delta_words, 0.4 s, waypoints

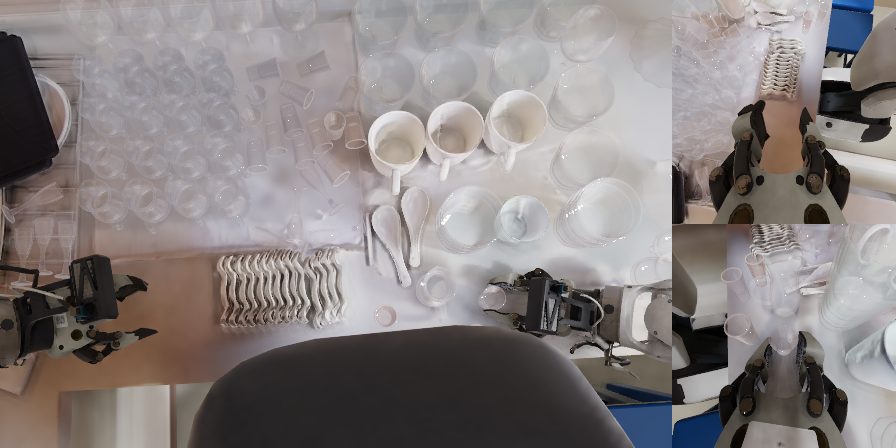R 227 923 81, -88 45 16, 18 -1 98, 35. L -240 787 53, 74 64 19, 25 0 -97, 44. Camera 954, 0 98 20, 100 0 0

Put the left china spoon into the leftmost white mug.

R down 1 tipaway 1 open 15 L right 0 open 1
